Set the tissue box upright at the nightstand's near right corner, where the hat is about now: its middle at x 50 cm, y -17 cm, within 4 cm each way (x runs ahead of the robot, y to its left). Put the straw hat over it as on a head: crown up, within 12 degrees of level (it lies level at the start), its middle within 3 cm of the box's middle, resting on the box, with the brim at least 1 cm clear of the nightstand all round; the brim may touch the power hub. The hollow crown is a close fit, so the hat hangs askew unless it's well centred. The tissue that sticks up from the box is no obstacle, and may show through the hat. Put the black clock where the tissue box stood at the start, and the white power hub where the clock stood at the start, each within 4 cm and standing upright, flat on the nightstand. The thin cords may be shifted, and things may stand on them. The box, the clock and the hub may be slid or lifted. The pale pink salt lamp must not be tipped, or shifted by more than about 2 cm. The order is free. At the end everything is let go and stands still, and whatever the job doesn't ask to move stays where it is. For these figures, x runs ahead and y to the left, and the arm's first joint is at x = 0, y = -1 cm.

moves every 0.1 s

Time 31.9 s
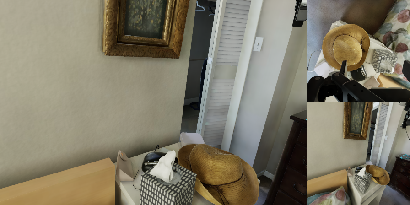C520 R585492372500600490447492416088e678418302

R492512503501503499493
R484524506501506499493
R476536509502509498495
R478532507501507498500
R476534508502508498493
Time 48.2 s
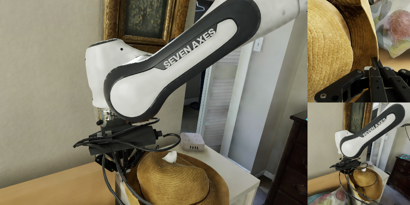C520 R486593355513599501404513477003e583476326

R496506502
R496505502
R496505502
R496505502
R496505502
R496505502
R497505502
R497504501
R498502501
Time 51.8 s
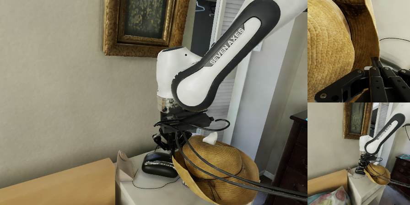C520 R523597388510599502403511477002e595457339

R540493510
R536493507
R532493504
R530493504
R528493504
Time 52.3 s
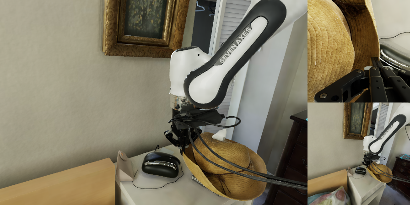C520 R532597394510599502403510477002e599454341

R525493502
R523493500
R521494498
R521495497500500501498
R520495497
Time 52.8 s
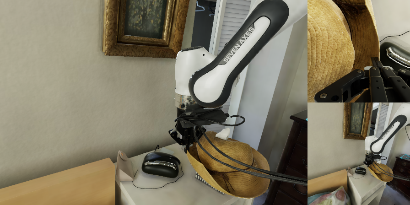C520 R536596396509600502403510477002e600452342

R521496496
R521497496
R519497495
R517497494
R516497494
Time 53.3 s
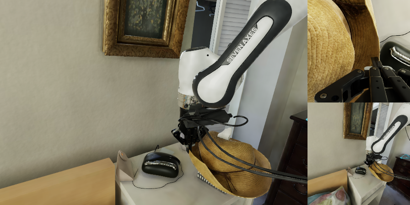C520 R538597396509600503403509477002e601451342

R515497494
R514497494
R510497495
R506498496
R502499497
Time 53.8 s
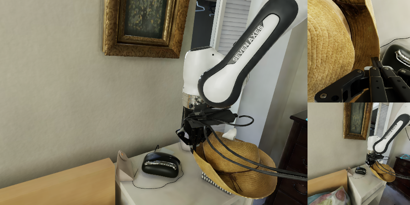C520 R541596395509600502403509477002e603449342

R501499498
hold
hold
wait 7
R499499499500500500517
R499499499500500500517
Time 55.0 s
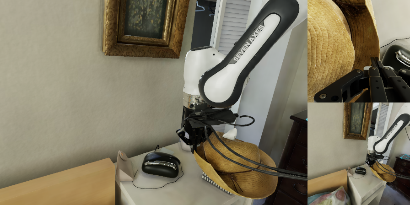C520 R541596395509600502403509477008e603449342

R499500499500500500515
R499500499500500500506
hold
hold
hold
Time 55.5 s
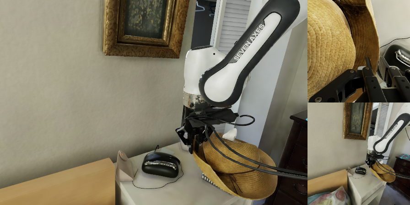C520 R541595395509600502403509477019e603448342

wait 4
R498487499
R497473498
R492466505501501501500
R487464512502503501500
R481476523503506502513
R476490532505509503513
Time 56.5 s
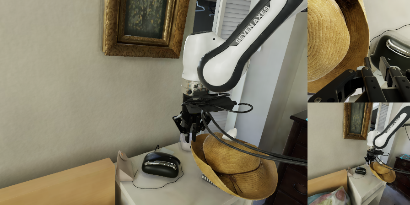C520 R537585398505600504402506479026e605445340

R472502537505510503510
R470515540505509502506
R467525541505508502505
R467530539504508502505
R467535539504507502500
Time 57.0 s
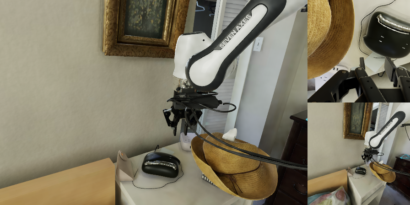C520 R529587409502600509401503488037e601452343

R467538539503506502500
R469538538503506502500
R475531531502505501500
R478528528502504501507
R480524524502504501507
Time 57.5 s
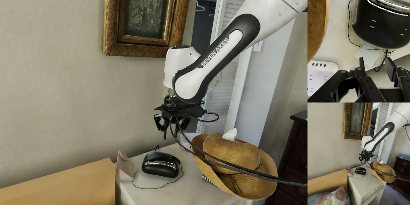C520 R522597418501599512400502492041e596465348

R482522522501504501505
R484520520501504501500
R486518518501503500500
R488517516501503500500
R489515514
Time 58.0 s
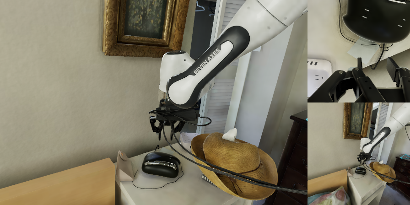C520 R518601423500599514400501493044e594472350

R490515514500503500500
R491514513500503500500
R492514513500503500500
R493512511
R495510509
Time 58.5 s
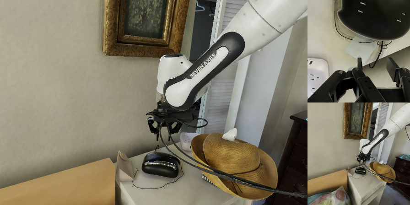C520 R516603425500599514400500494044e593475351

R496509507
R496508506
R497507505
R497507505
R497507505
R497507505
R497507505
R498508505
